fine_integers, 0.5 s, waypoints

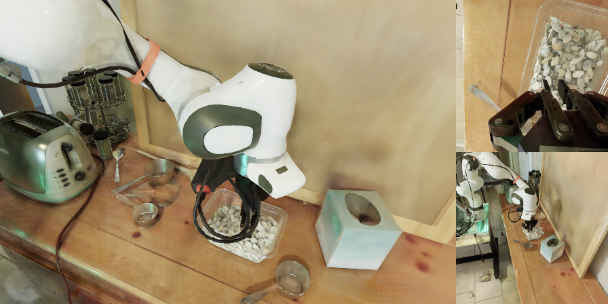R 435 -460 73, -2 2 -100, 97 26 -1, 20. Camera 78 -567 528, 75 34 -57, 44 -90 4
43456,-46050,7331,-18976,-24687,-57,2011

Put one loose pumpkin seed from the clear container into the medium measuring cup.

43384,-46373,4148,-18917,-25045,59,1970
